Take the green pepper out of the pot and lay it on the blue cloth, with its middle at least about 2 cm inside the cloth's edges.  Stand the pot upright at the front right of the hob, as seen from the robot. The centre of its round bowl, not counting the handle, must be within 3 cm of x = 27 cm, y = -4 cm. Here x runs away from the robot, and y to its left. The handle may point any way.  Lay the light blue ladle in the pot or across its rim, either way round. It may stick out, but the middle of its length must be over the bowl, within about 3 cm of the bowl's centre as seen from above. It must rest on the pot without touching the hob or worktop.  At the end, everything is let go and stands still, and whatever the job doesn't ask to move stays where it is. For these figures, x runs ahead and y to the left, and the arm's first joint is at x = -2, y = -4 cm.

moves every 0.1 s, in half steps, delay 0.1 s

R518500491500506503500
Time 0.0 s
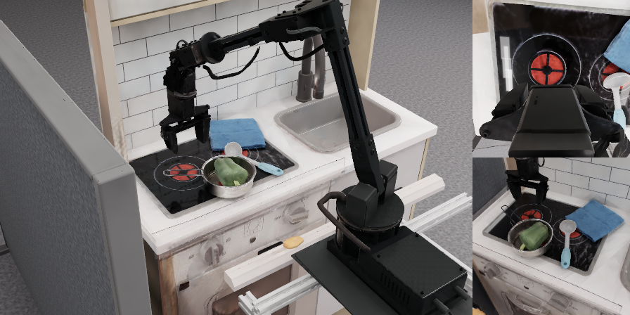C534 R476645473501600499421501439056

R535500493504510505500
R550498486504516502500
R550496486504518502500
R548496493503516500500
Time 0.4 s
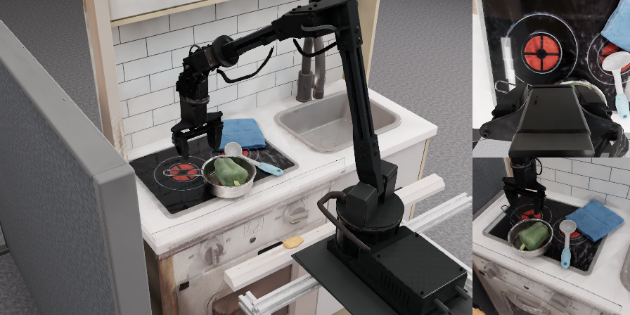C534 R484645467501600499416500445056

R539494497503512500500
R531496501504510502500
R521498504506508501500
R519498505504508499500
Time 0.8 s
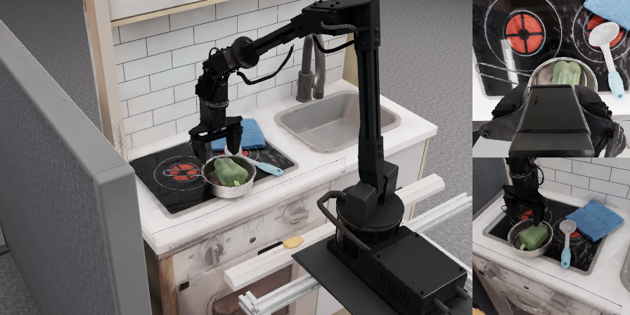C534 R491645464501600499413500452056

R517498505503506500500
R515496506504506502500
R515498509504506502500
R515498509503504500500
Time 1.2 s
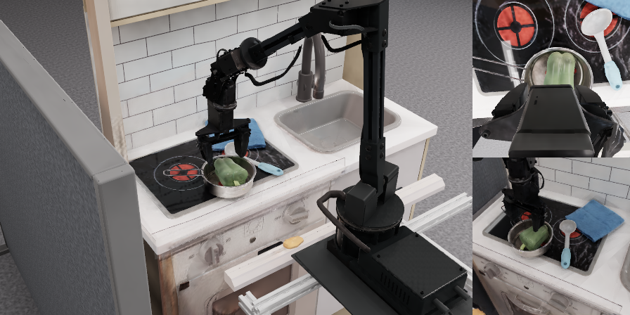C534 R494645463501600499411500454056

R515498509504506499500
R509498508506504501500
R505498509
R502498512
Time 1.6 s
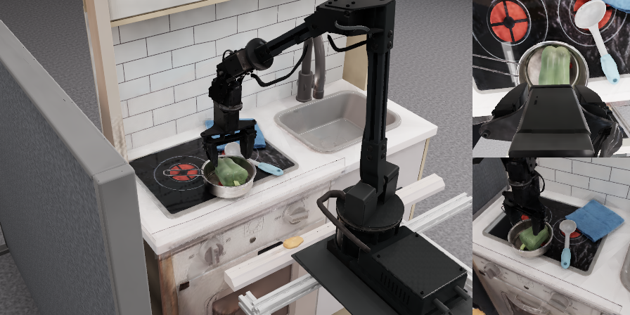C534 R496645462500600499410500457056

R500498513
R500498513
R502498512
R500498510
R502500506
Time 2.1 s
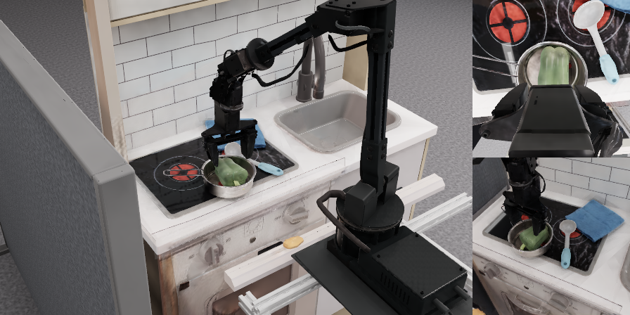C534 R496645463500600499410500457056

hold
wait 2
R501514502
R500528500
R502542499
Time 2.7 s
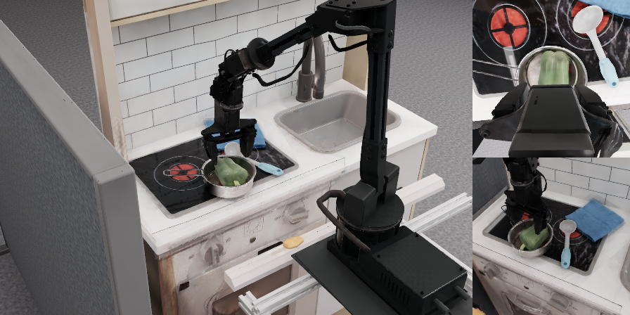C534 R495645464497600502409498458056

R505552496
R505544496
R503532495
R502516496498498497460
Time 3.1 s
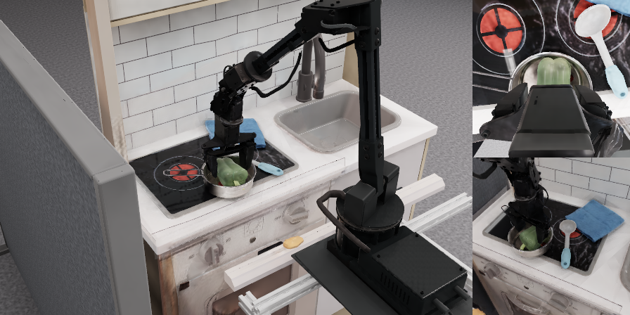C534 R495653465498600502409499458056

R503510495498498497460
R503506495496500498460
R502504496497500500461
R502504496499500498462
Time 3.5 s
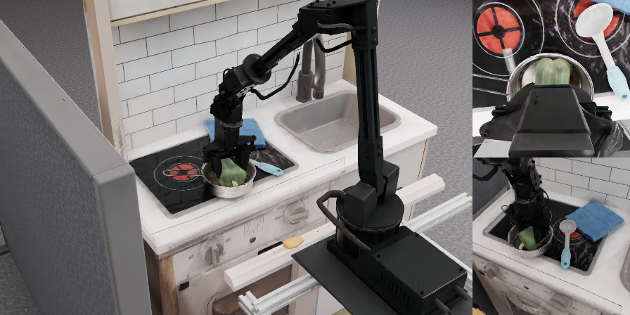C534 R495654465498600502409499458039

R503504498499500498462
R497496502
R489486509
R487464510
R491448507
R492438506
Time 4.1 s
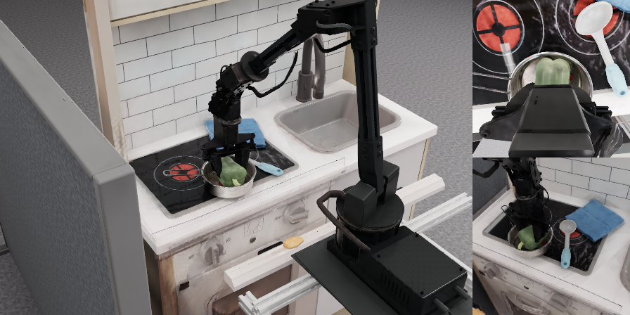C534 R495651464502600498409501458039

R494434505
R494456505
R495480507
R500490503
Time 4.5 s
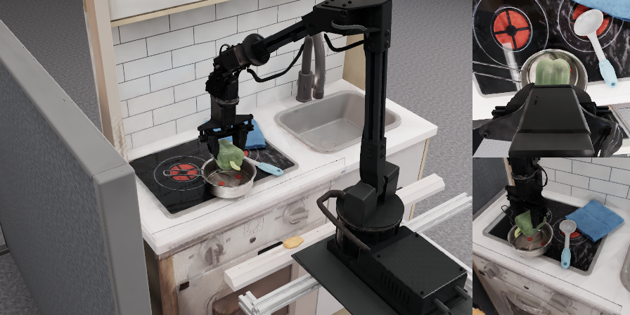C534 R494643465500600499409500458039

R500492503
R500492503
R498492504
R500494503
R498496501
hold
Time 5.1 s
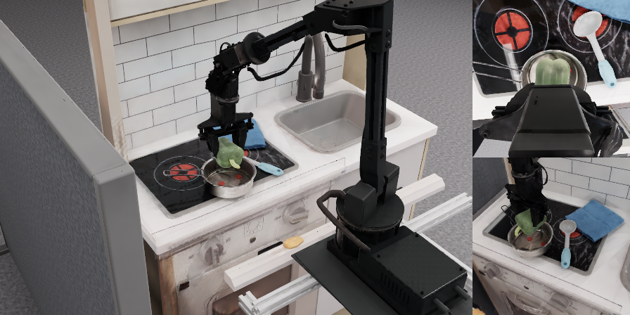C534 R494643465500600499409500458039

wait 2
R502498519
R504500537
R508502558
R511506568
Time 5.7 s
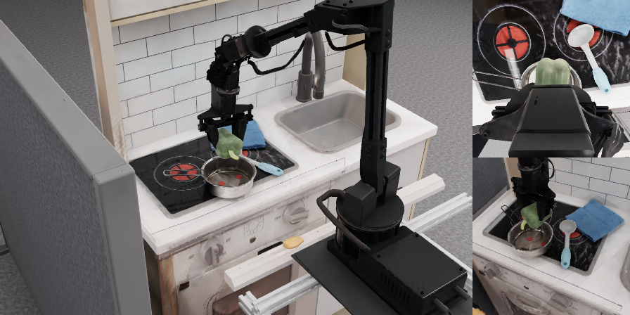C534 R494640472498600502409499458039

R512508573
R509508547
R509508547
R509508559
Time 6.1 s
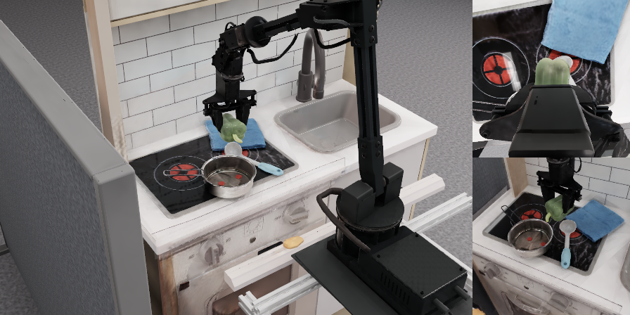C534 R495640483499600502409500458039

R510510574
R510510554
R509522549
R507528553
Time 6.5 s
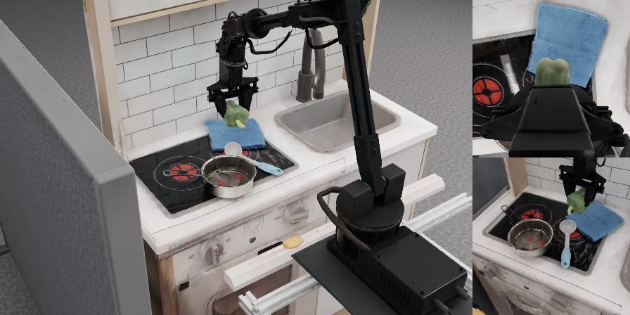C534 R497640496499600503409500459039

R507532551
R508542527
R503544508
R502540499
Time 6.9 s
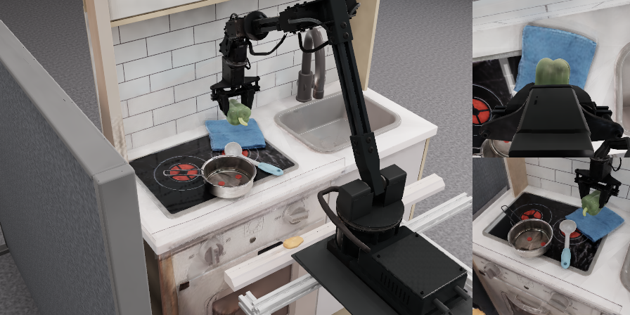C534 R498646503500600502409501459039

R499534498
R499530498
R500526497
R501526494
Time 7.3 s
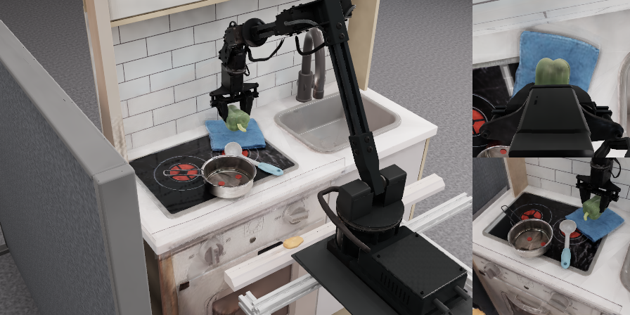C534 R498649504499600503409501459039

R501526494
R499526496
R499524496
R499518496497496500518
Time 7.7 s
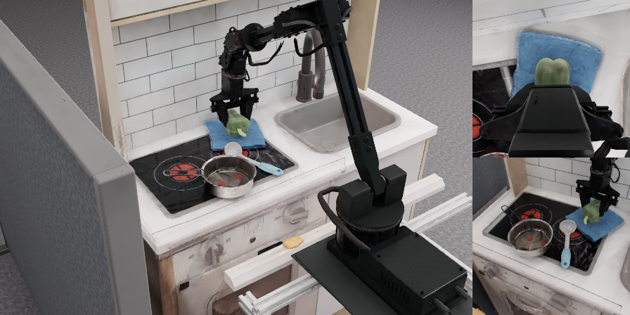C534 R498652504500600503409501459039

R499512496497498500518
R499512496497498500515
R499510496
R499510496
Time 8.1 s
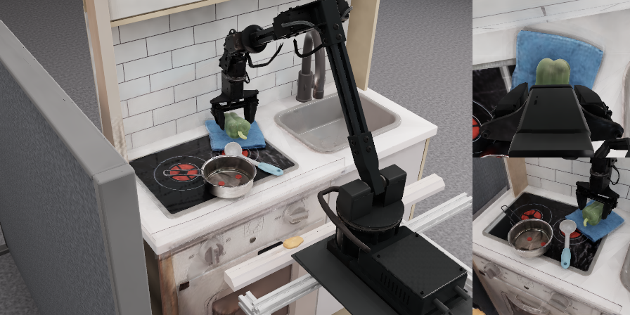C534 R498652504500600503409501459056

R499510496
R499508496
R499506498
R499504498
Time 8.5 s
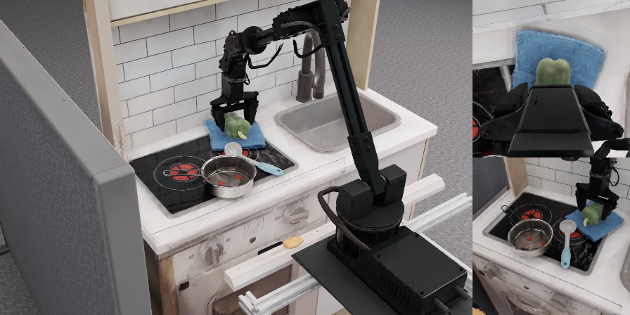C534 R498653504500600502409501458056

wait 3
R497488505
R495476509
R493452508
R497436505
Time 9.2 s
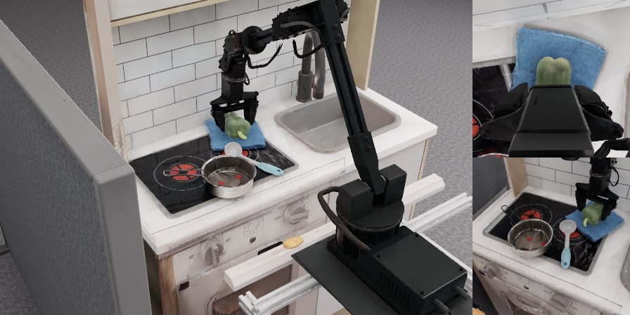C534 R498652504501600499409501458056

R509440485503488500481
R519440469505478503481
R530460451504476502489
R535486439500478500500
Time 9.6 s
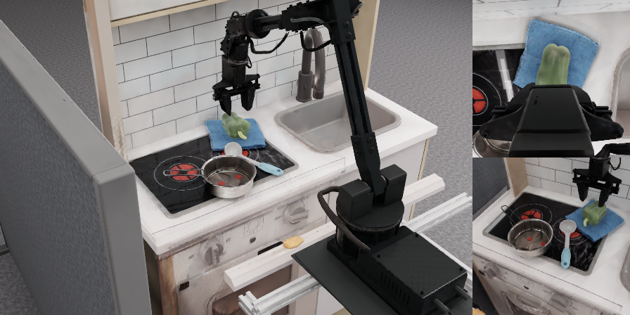C534 R501642498500600500416501446037

R537494440500480500500
R536494443503480500500
R537494440501478502500
R535494441501478502500
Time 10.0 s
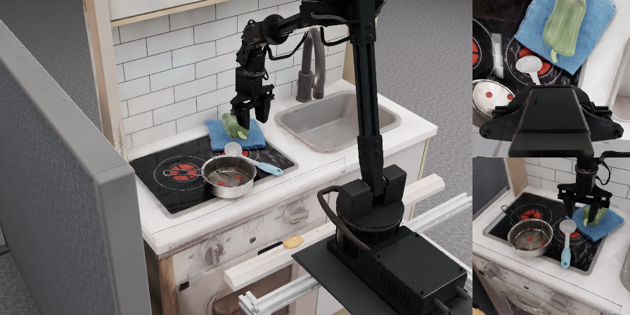C534 R508643485501600499427500432037

R521492468504490502500
R516498475504492502500
R519504469501488502500
R522504467500490500500
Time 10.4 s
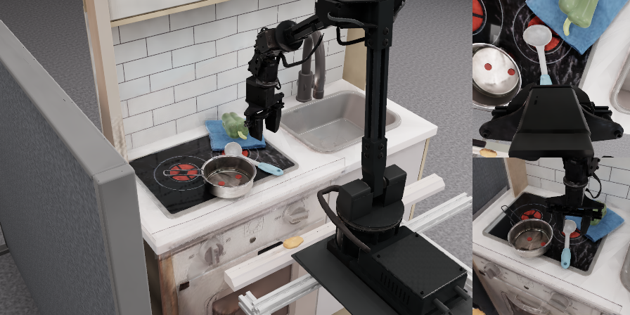C534 R512644477500600500434500425037

R517500476503492500500
R513500482501492502500
R512500486501494502500
R508504491503496500500
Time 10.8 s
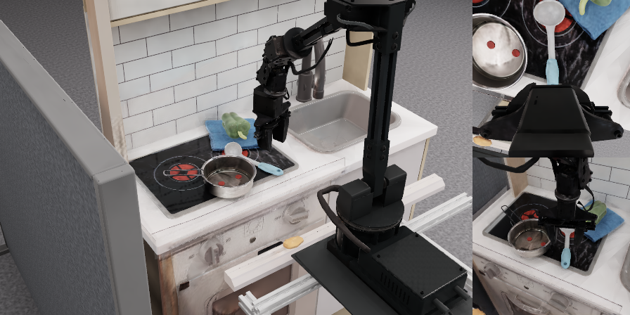C534 R515645473500600500439500421037

R505506496
R503508498501496502500
R505510496500494500500
R505510496
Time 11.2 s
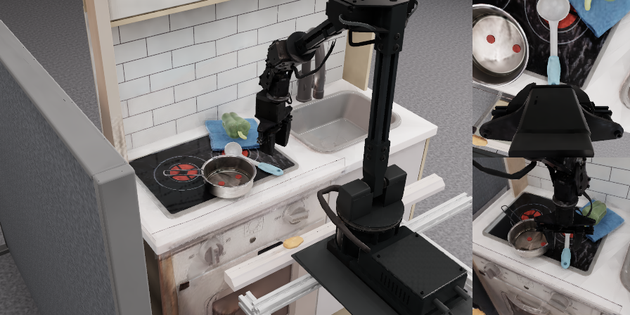C534 R516646472499600501442500419037

R503504500
hold
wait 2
R504516499
R503530500
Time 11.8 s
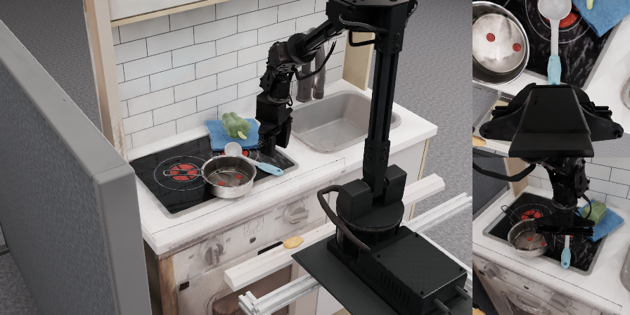C534 R516647472499600503442501419037

R503546498
R502554499
R503548495
R502536496
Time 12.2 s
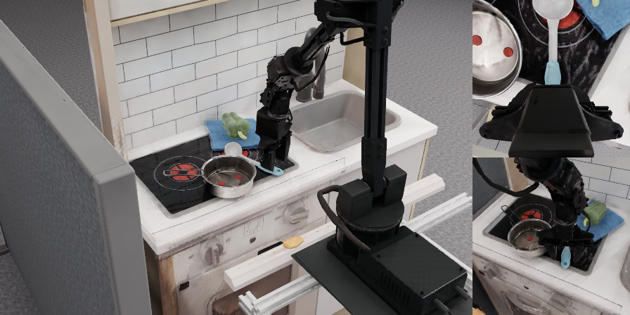C534 R516657472499600502442501418037

R502526499
R502522499
R499514498500500500464
R502510499500500500464
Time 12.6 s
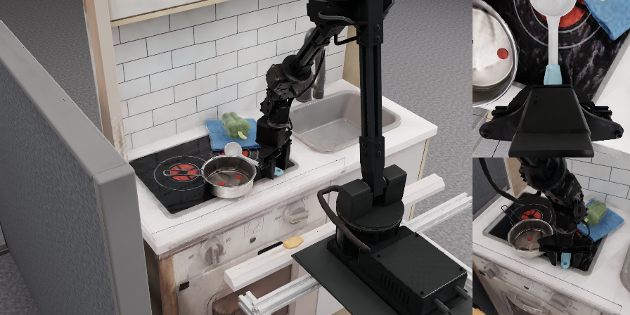C534 R516659473498600504441502419022

R501510494499498498479
R502512493496498498483
R502512493496498498483
R502510493498498497483
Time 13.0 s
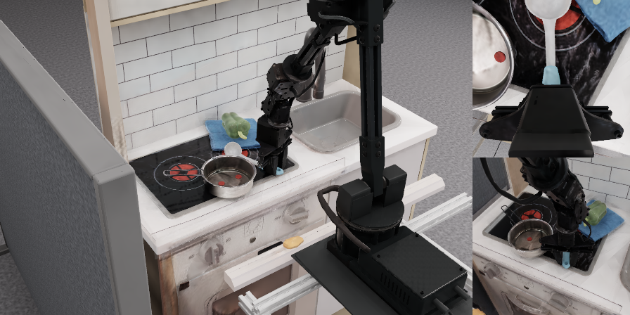C534 R516659474498600504441502419018

R499494498
R494476505
R495458504
R497444500
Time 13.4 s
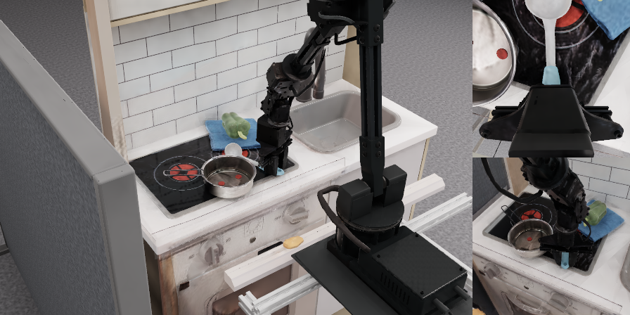C534 R517658471500600498442498419018

R495436504
R495432507
R495456507
R495482507
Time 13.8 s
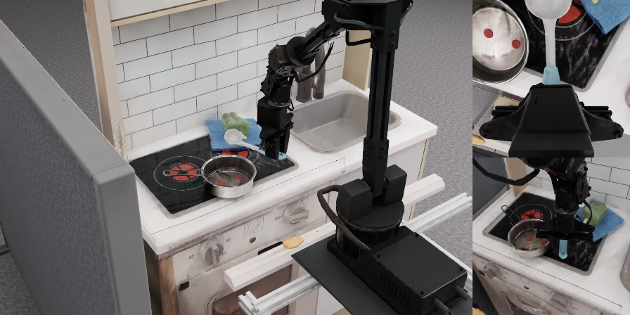C534 R516647472499600499443499418018

R497494502
R497494502
R498494501
R498494501
R498496501
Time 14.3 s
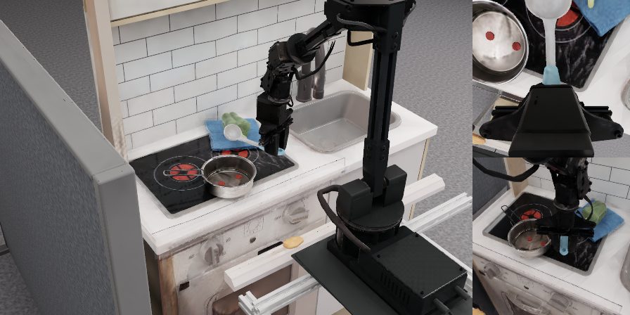C534 R516647472499600499442499418018

hold
hold
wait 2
R490500485500504500490
R478500469501508502490
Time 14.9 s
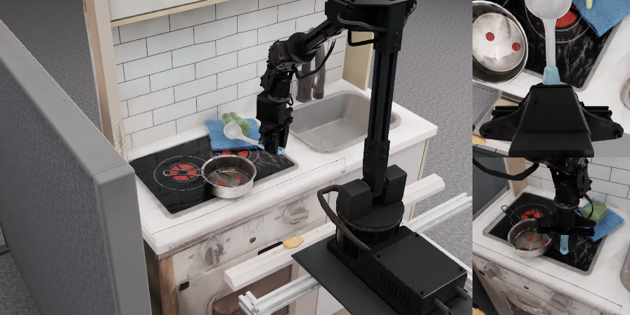C534 R516646472499600500439499420018

R466500451501510502490
R459500438500510500490
R457502440500506500490
R468502456500502500490
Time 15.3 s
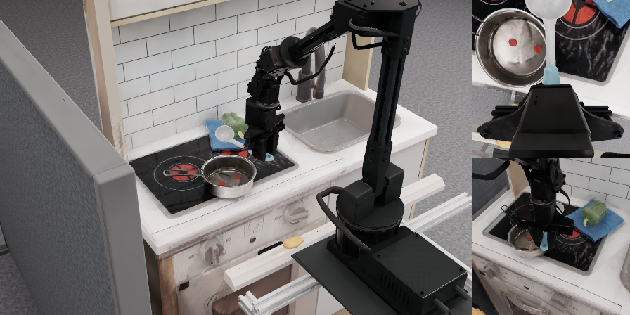C534 R508645462499600500431499428018

R476510463500502500490
R479514468500506500490
R481514469500504500490
R484512474500502500490
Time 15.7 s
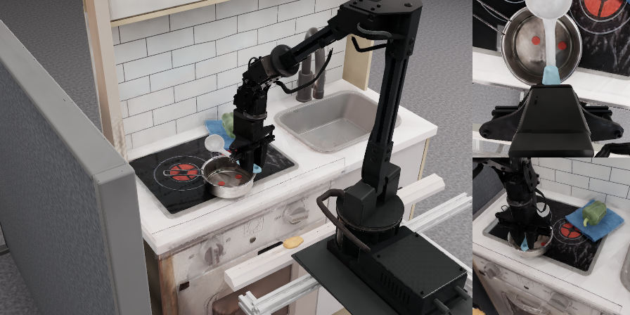C534 R504647457499600500427499431018

R487512477
R489510480499500498490
R494508487
R498512491
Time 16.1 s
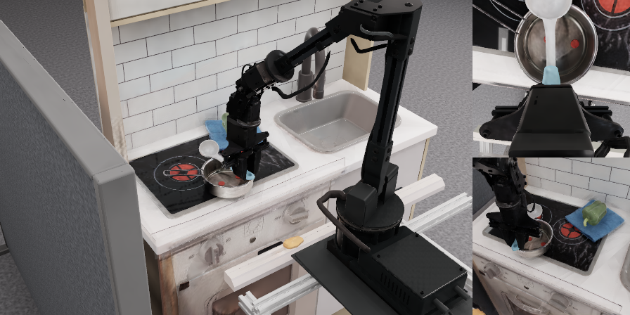C534 R502647454499600501426499432018

R499518496500500500490
R502520496
R503522495
R502516493
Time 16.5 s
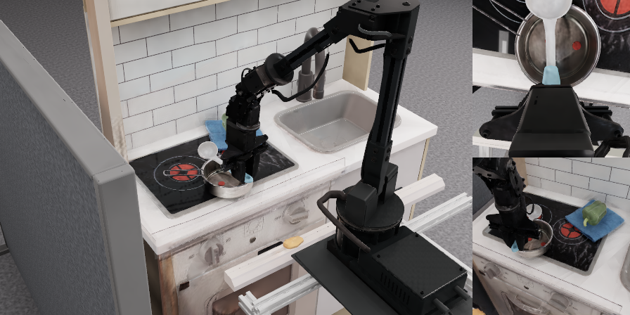C534 R502649454497600502426499433018

R501508494
R501506494
R501506494
R502508496
R502508496
R502504496
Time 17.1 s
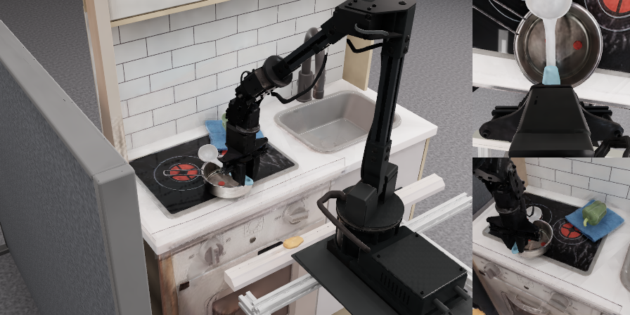C534 R502650454498600501426500433018

R500502497
hold
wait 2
R498502507
R496502511
